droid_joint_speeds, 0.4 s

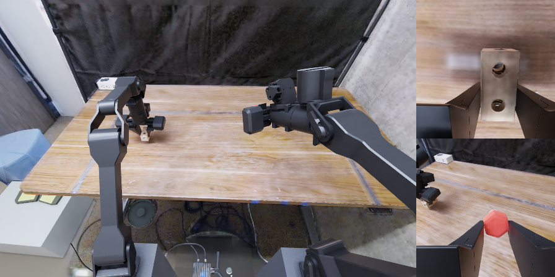R joints 18 66 62 -24 -11 0, 342 -103 283, 77 45 -46, 46 -88 -9, 19. L joints 7 139 125 -73 -2 6, 480 312 43, 6 4 -100, 1 -100 -4, 25. Camera -105 23 626, 70 2 -72, 3 -100 0

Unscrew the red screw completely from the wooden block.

[-0.03, -0.19, -0.50, 0.78, -0.06, -0.02, 1.00, 0.00, -0.01, -0.08, 0.07, 0.00, 0.00, 1.00]
